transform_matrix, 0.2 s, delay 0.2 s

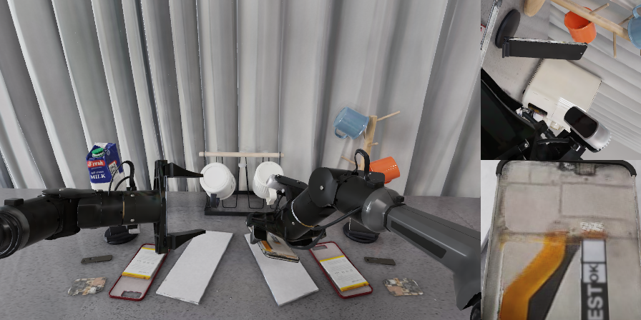R 481 -73 97, 46 37 -81, 18 -93 -32, 73. L 462 81 192, 48 -84 -24, 50 4 87, 98. Camera 5 -8 476, 92 0 -39, 0 -100 0
right matrix: 0.871 0.183 0.456 0.481 0.004 -0.931 0.366 -0.073 0.491 -0.317 -0.812 0.097; gripper: 0.073
left matrix: 0.719 0.500 0.483 0.462 0.536 0.044 -0.843 0.081 -0.442 0.865 -0.237 0.192; gripper: 0.098

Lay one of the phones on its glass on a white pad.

right matrix: 0.729 0.279 0.625 0.511 0.203 -0.960 0.191 -0.089 0.653 -0.013 -0.757 0.079; gripper: 0.061
left matrix: 0.719 0.500 0.482 0.462 0.536 0.043 -0.843 0.081 -0.443 0.865 -0.237 0.192; gripper: 0.099
